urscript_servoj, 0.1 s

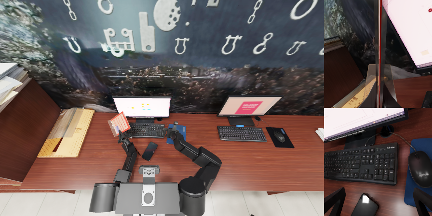R joints -43 35 54 -116 -78 -60 38, 480 -118 183, 67 37 -65, 7 -89 -45, 89. L joints 10 -4 -12 79 -40 49 -13, 493 289 162, 77 53 36, 64 -58 -51, 4. Camera -57 -45 1173, 62 -2 -78, -1 -100 2
servoj([-0.7442, 0.6104, 0.9399, -2.0322, -1.3577, -1.0538, 0.6614]) # right
rq_move(27) # right
servoj([0.1743, -0.0784, -0.2109, 1.3748, -0.7054, 0.8569, -0.2258]) # left
rq_move(244) # left

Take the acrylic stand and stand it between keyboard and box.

servoj([-0.7830, 0.6218, 1.0028, -1.9752, -1.3252, -1.0365, 0.6840]) # right
rq_move(24) # right
servoj([0.2347, -0.0584, -0.1577, 1.2756, -0.6006, 0.9298, -0.1634]) # left
rq_move(255) # left
